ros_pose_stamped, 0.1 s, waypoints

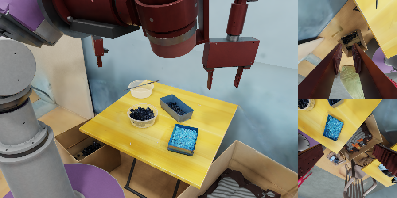R 380 -403 299, 0 0 -100, 66 -75 0, 92. L 451 287 190, 0 1 -100, -62 -79 0, 18. Camera -318 -553 654, 70 47 -53, 55 -83 0
right_pose: {position: {x: 0.3798, y: -0.4026, z: 0.2991}, orientation: {x: -0.935, y: -0.355, z: 0.000, w: 0.001}}
right_gripper: {position: 0.0920}
left_pose: {position: {x: 0.4509, y: 0.2869, z: 0.1899}, orientation: {x: -0.945, y: 0.328, z: 0.002, w: 0.002}}
left_gripper: {position: 0.0183}

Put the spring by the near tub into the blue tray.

right_pose: {position: {x: 0.3786, y: -0.3916, z: 0.2655}, orientation: {x: -0.935, y: -0.355, z: -0.001, w: 0.001}}
left_pose: {position: {x: 0.4509, y: 0.2869, z: 0.1899}, orientation: {x: -0.946, y: 0.323, z: 0.002, w: 0.002}}
left_gripper: {position: 0.0191}
